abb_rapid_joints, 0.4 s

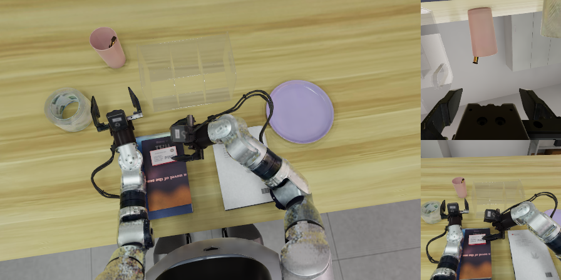R joints -45 -19 35 -2 1 46 60, 287 56 112, 9 75 -65, -100 5 -8, 69. L joints -26 7 5 38 3 -23 12, 426 198 123, 97 18 13, -20 97 11, 84. Camera 117 -4 764, 25 -4 -97, -14 -99 1
T_ROB_R: MoveAbsJ [-44.5,-18.7,34.8,-2.3,0.9,45.8,60.1], vmax, fine, tool0;
T_ROB_R: g_MoveTo 68.7;
T_ROB_L: MoveAbsJ [-25.7,6.8,5.1,38.5,3.3,-23.1,12.1], vmax, fine, tool0;
T_ROB_L: g_MoveTo 84.2;

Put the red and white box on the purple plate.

T_ROB_R: MoveAbsJ [-52.6,-15.6,40.2,7.9,1.7,44.0,67.2], vmax, fine, tool0;
T_ROB_R: g_MoveTo 68.3;
